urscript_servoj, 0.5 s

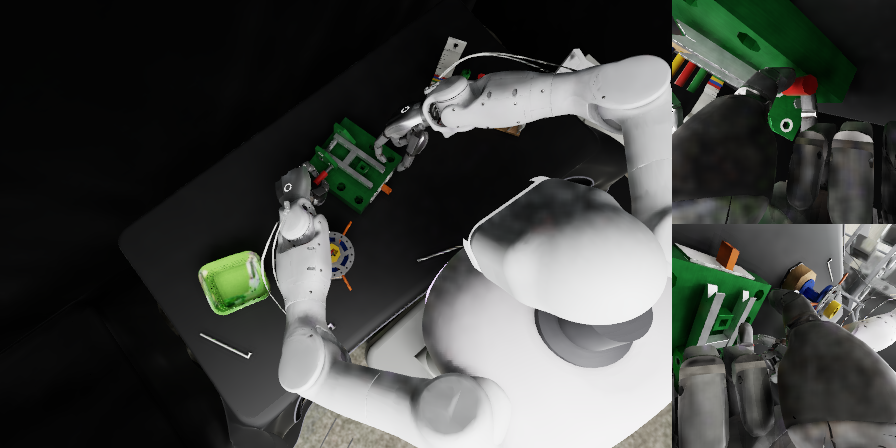R joints 87 -38 -21 79 -67 12 6, 442 -64 135, -39 43 -81, -91 -28 30, 35, tips -45 -74 197, -42 -118 197, -22 -78 94, -2 -80 88, 17 -86 79. L joints 53 -32 19 64 -98 -5 -6, 536 92 60, 7 -49 -87, 99 13 0, 13, tips -48 85 188, -48 108 189, -27 82 91, -7 83 86, 12 89 76. Camera 222 258 1208, 16 -11 -98, -59 -81 -1
servoj([1.5163, -0.6623, -0.3670, 1.3814, -1.1754, 0.2021, 0.0995]) # right
rq_move(160) # right
set_thumb([-0.045, -0.074, 0.197]) # right
set_index([-0.042, -0.118, 0.197]) # right
set_middle([-0.022, -0.078, 0.094]) # right
set_ring([-0.002, -0.080, 0.088]) # right
set_little([0.017, -0.086, 0.079]) # right
servoj([0.9180, -0.5651, 0.3279, 1.1183, -1.7142, -0.0904, -0.0966]) # left
rq_move(219) # left
set_thumb([-0.048, 0.085, 0.188]) # left
set_index([-0.048, 0.108, 0.189]) # left
set_middle([-0.027, 0.082, 0.091]) # left
set_ring([-0.007, 0.083, 0.086]) # left
set_little([0.012, 0.089, 0.076]) # left

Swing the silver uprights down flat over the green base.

rq_move(152) # right
servoj([0.9237, -0.5475, 0.3262, 1.1064, -1.7162, -0.0892, -0.0993]) # left
rq_move(255) # left
